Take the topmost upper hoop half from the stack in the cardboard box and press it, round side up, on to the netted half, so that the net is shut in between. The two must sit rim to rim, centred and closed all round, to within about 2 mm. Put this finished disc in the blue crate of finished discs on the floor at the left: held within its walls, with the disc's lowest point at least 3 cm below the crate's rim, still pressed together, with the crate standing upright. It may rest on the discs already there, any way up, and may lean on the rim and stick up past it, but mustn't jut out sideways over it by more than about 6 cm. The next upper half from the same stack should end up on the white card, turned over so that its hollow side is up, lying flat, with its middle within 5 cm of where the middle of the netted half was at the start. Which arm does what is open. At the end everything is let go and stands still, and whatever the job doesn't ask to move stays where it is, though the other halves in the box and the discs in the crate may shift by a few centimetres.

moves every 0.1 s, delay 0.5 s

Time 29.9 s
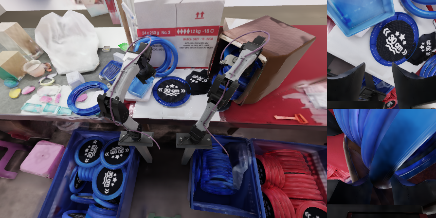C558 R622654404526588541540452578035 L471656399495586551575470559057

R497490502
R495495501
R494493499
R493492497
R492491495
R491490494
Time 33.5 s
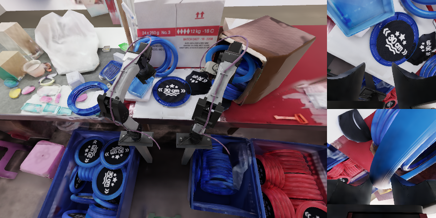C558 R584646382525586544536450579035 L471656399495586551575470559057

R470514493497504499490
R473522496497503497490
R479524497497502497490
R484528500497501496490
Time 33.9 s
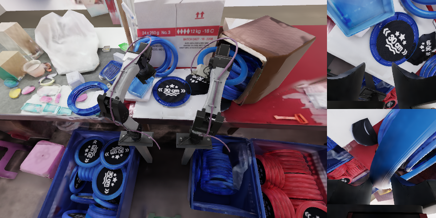C558 R571646379523587544534450580035 L471656399495586551575470559057

R485533503497499495490
R485537504497497494490
R492525502497499495490
R492524501497499495490
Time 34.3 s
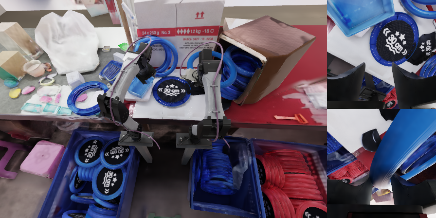C558 R559651377523587543531451582035 L471656399495586551575470559057

R489526505499497495490
R484535504497495494490
R482536504496495494490
R481534505496495494490
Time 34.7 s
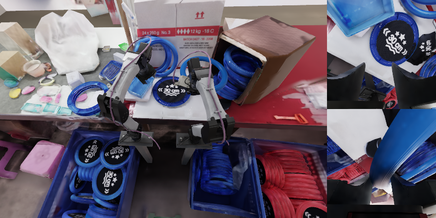C558 R553663378523588542525453585035 L471656399495586551575470559057

R480534506496495494490
R478535506495495495490
R477533506495494495490
R476532507495494495490
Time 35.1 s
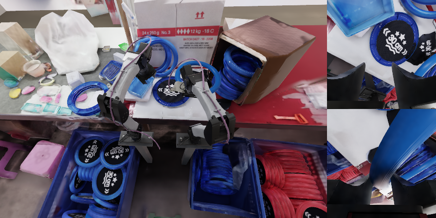C558 R546672379522587544517452586035 L471656399495586551575470559057

R474531507495494495490
R473531507495494496490
R475529506495495496490
R485522504496497496490
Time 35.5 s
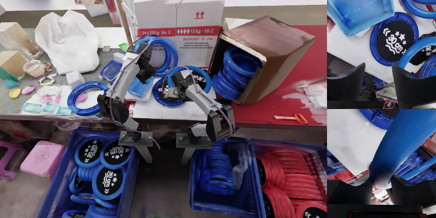C558 R537683382520587544508453588035 L471656399495586551575470559057

R488520503497499496490
R490519504498500496490
R490520504497500496490
R494518503497500496490
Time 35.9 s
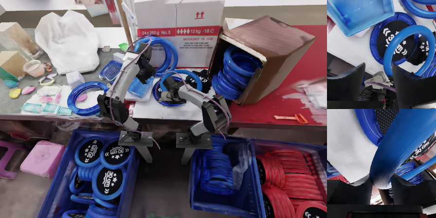C558 R526692385517588544499456590035 L471656399495586551575470559057

R495515502498500496490
R496512502498500496490
R498512501498501496490
R498512503498501496490
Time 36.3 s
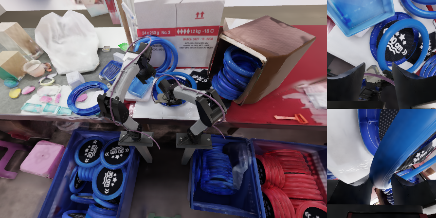C558 R521697386516589543497457590035 L471656399495586551575470559057

R497511503499501496490
R497511503499500496490
R499508503499500496490
R502506503499501496490
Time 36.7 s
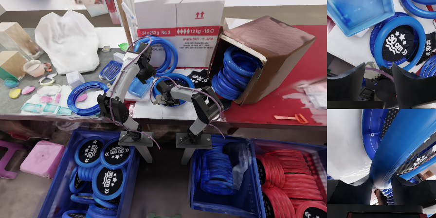C558 R518700387515589542496458591035 L471656399495586551575470559057

R503505502499501496490
R503504502499501496490
R503504502499501496490
R503504502499501496490
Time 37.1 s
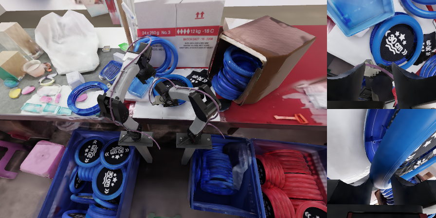C558 R516702387515589542495458591035 L471656399495586551575470559057

R502502502
R501499503
R500498503
R499497502
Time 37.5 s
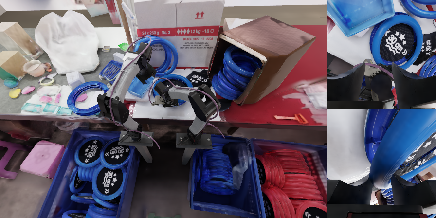C558 R517702387516590541495459591035 L471656399495586551575470559057

R498497502
R498497502
R499498502
R500500500
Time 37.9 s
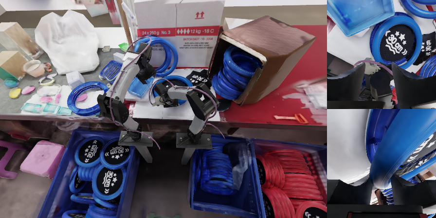C558 R517704387519589541495460591035 L471656399495586551575470559057

hold
hold
R497502501
R495504503
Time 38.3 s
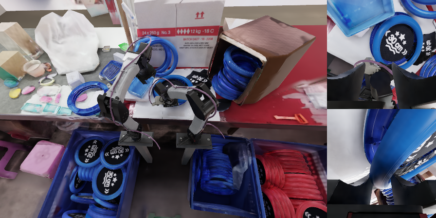C558 R517703388519589541495459591035 L471656399495586551575470559057

R493505504
R491504504
R490503505
R492503505
R494504504
R496503503
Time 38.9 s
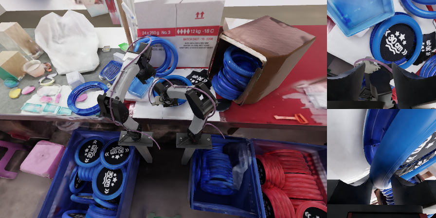C558 R517704388520590540495460592035 L471656399495586551575470559057

R497502501
R498501501
R498501501
R498501501
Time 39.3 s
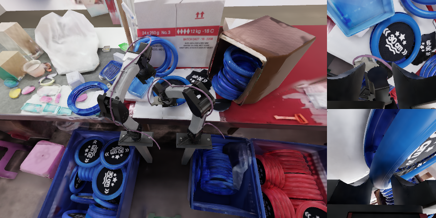C558 R515705389520590540495461592035 L471656399495586551575470559057

R498501501
hold
hold
R501502499
R501502499
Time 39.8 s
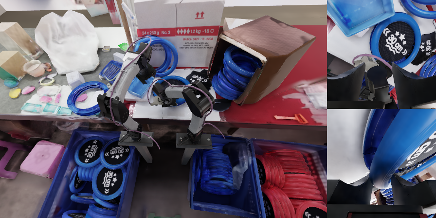C558 R514706389519589540495460591035 L471656399495586551575470559057

R501502498
R501502498
R502502498
R502502498
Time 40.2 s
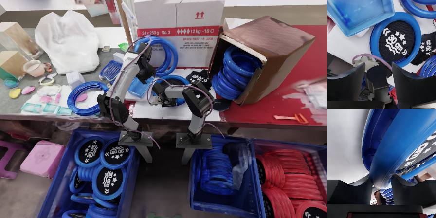C558 R514706390518589541495459591035 L471656399495586551575470559057

R502502498
R502502498
R502502498
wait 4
R500499500500500500514
R500498499
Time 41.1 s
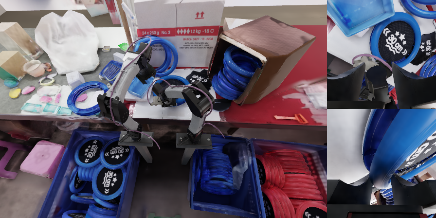C558 R514706389519589541495459591035 L471656399495586551575470559057

R500497499500500500506
R500496498499500501495
R500495497499500501504
R499494497499499501506
R499492497500499501511
R498491497500499501507
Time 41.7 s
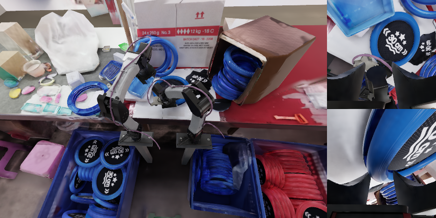C558 R514706389519589541495459591045 L471656399495586551575470559057

R498481498
R497472499
R495464504503500504500
R492460510504501506500
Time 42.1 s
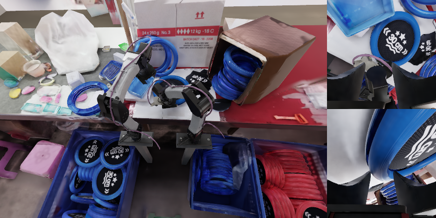C558 R515706389520589540494460592052 L471656399495586551575470559057

R500469522503503508500
R508479533502504510500
R513486536500504510500
R510491538498502511500
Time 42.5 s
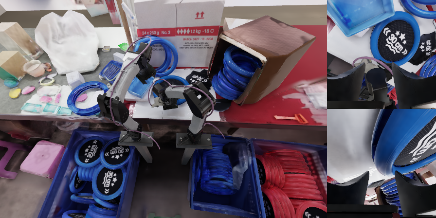C558 R517702386523590537493463593056 L471656399495586551575470559057

R509495540497501511500
R510498541497501511500
R503497530498499509500
R501496532498499510500
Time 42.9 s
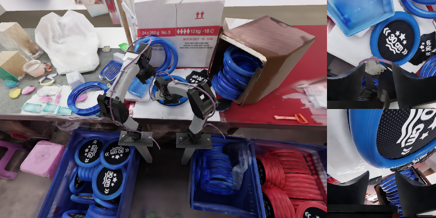C558 R521696394521590539502460592056 L471656399495586551575470559057

R502495537498500511500
R507495544497502512500
R505496544497502512500 L509508499501496498500
R500496545497502512500 L518517499501492496500
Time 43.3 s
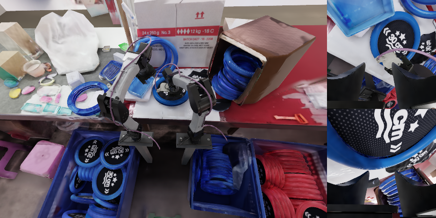C558 R528696405519592535511462592056 L471656399495586551575470559057

R497495545497502513500 L523524498500488495500
R494494546498503513500 L521525498501485495500
R492493547498503513500 L520525500501483495500
R490493547499504513500 L519526500501482495500
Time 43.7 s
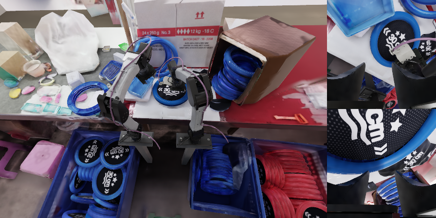C558 R532696419513594532520466592056 L473657399496586551575468558057

R491495533500503511500 L511518502501485497500
R491495532499504511500 L509521503501485497500
R491493535498504512500 L511524504501486497500
R490493546500506513500 L515531501500486497500
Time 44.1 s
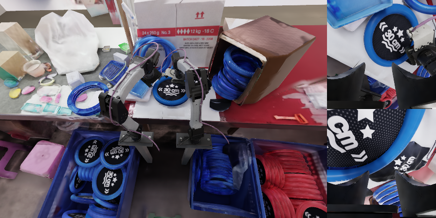C558 R532695431508595529526470592056 L481664398497586551569465563057

R492497533500505511500 L510524501500488499500
R492503526501504510500 L507529502500489500500
R492505518500503509500 L505531504501491500500
R493507519501502509500 L504536501499492500500
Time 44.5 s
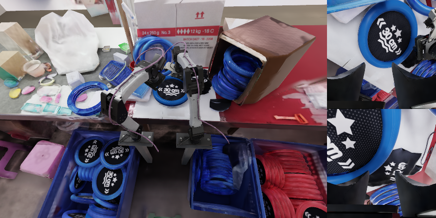C558 R531693443504596526532474591056 L487670398495585552560461569057

R496507512500502508500 L500526500499494501500
R497503505499501507500 L499521500499495502500
R497498501498500506500 L499519501500496502500
R497497501499500506500 L499522501500497502500
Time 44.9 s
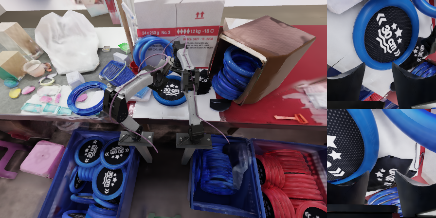C558 R530694452500597525538477590056 L492678398494585553554458573057

R497499501498500504500 L498521500499497502500
R498502500497500503500 L497518500499497502500
R499502500497500502500 L497516500499497502500
L498516500499497502500
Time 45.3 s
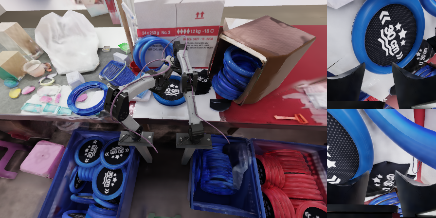C558 R529696455498596527539476589056 L493684398493585552551458575057

L498516500499497502500
L498516499499498502500
L497513499500498503500
L497510499500498503500
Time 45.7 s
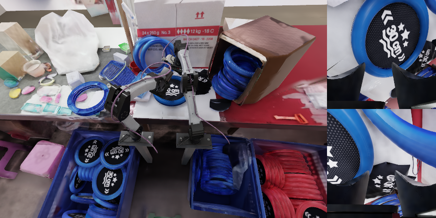C558 R529696455494596527540478589056 L493688398493585552551458575057

L497508500500498502500
L496507501499497502500
L496507500499497502500
L497505500499498502500
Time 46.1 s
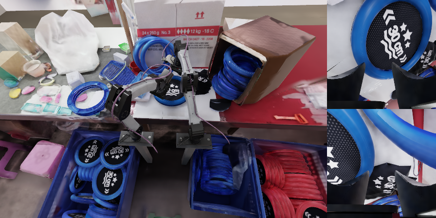C558 R528696455493596527540478589056 L494691398493585552551458575057

L497503500
L498502499
L499502499
L499501499
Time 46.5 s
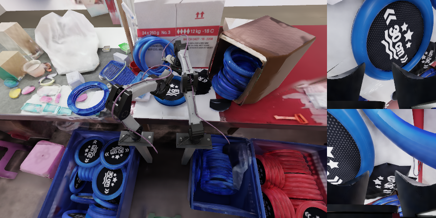C558 R528696455493596527540478589056 L494692398492585552550459576057

hold
hold
hold
hold
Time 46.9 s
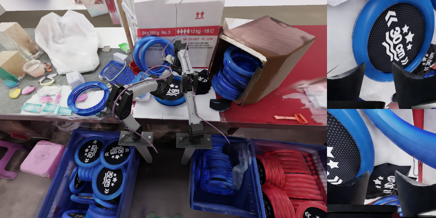C558 R528696455493596527540478589056 L493693399491585552550459576057

R501508500500500500500 L500509501
R501516501 L499517502
R501517500 L499515502
R502513491 L499513501
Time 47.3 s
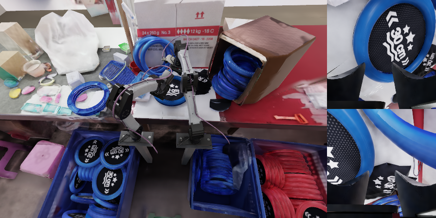C558 R528696455493596527540478589056 L493693398490585551550460577057

R500500500500500500500 L500500500500500500500
R500500500 L500500500
L501498501
R499502503 L502497503
R500503501 L502497503
